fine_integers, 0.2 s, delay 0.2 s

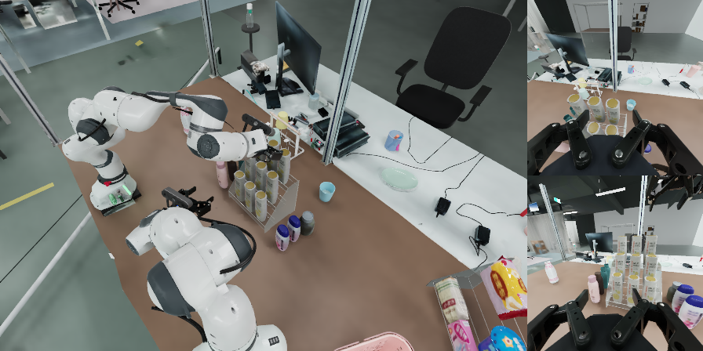R 236 38 287, 92 30 -23, 31 -95 0, 88. L 490 -79 477, 80 13 -59, 16 -99 0, 88. Camera -54 -692 1262, 42 51 -76, 78 -63 0
23605,3803,28713,-22928,-3676,-18119,8800,49019,-7870,47688,-27286,-2226,-13931,8755

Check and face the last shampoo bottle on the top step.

done
